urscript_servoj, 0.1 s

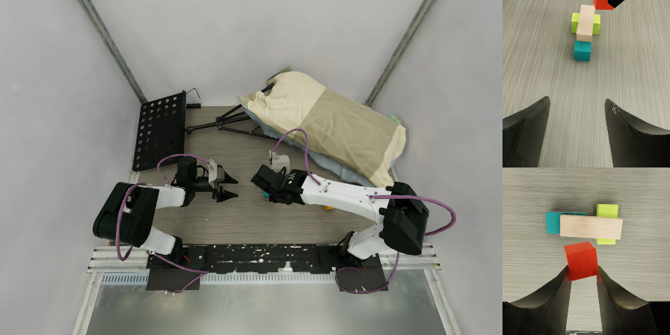R joints 59 88 61 -44 28 52, 207 -64 97, 55 1 -84, 5 -100 1, 27. L joints -13 88 23 32 69 31, 240 94 80, 8 -98 -20, -100 -9 1, 57. Camera -110 13 854, 49 2 -87, -1 -100 -3
servoj([1.0323, 1.5352, 1.0647, -0.7684, 0.4882, 0.9004]) # right
rq_move(175) # right
servoj([-0.2291, 1.5361, 0.4065, 0.5526, 1.2051, 0.5416]) # left
rq_move(88) # left

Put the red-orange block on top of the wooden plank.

servoj([1.0294, 1.5362, 1.0687, -0.7700, 0.5416, 0.9121]) # right
rq_move(255) # right
rq_move(84) # left
